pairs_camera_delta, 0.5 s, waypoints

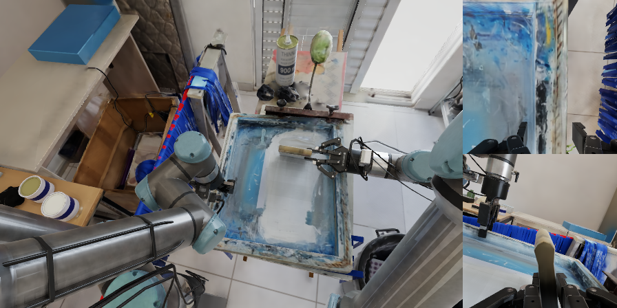R 251 3 794, -91 -15 38, 22 -96 16, 23. L -47 126 816, 13 47 87, -98 -8 20, 57. Camera 775, -13 -53 -84

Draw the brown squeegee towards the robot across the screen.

R: position x=-4 y=+13 z=-8 rotation rx=-0.3 ry=-0.1 rz=-0.2 grip=-23 | L: position x=+0 y=+0 z=+0 grip=-1
